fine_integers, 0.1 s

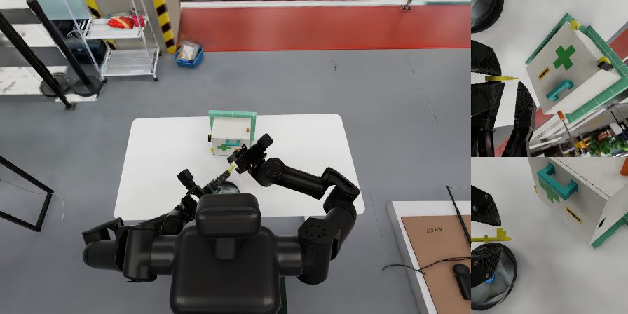R 434 -6 176, 27 30 -91, -64 -65 -41, 28. L 391 23 186, 76 -45 -46, 11 -62 78, 6. Camera -122 -30 1256, 49 1 -87, 1 -100 -1
43439,-581,17565,-25391,10287,-2015,2776,39110,2277,18583,21117,5861,9145,592

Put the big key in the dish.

42524,-1366,20702,-25358,10251,-2057,2824,39110,2299,18582,21115,5871,9141,0
